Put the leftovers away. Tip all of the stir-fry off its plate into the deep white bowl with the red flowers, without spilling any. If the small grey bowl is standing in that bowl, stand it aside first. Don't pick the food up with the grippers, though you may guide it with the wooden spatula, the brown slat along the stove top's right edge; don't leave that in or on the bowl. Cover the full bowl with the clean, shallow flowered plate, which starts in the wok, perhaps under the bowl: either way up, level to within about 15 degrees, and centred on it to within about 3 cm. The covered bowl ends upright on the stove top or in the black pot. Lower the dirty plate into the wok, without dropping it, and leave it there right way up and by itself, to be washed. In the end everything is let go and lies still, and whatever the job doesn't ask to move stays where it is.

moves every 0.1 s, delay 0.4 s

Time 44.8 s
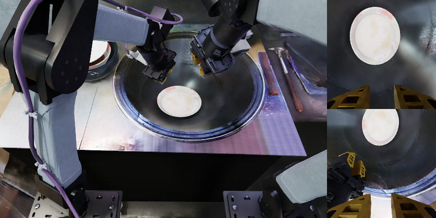C553 R520600354482592535545539420016 L499632380524591534556459572021

hold
hold
hold
hold
hold
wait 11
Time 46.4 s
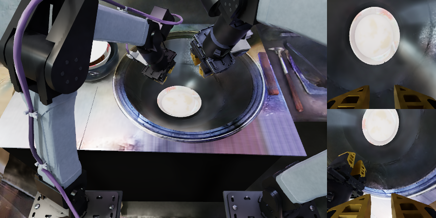C553 R520600354482592535545539420016 L499632380524591534556458571021

done
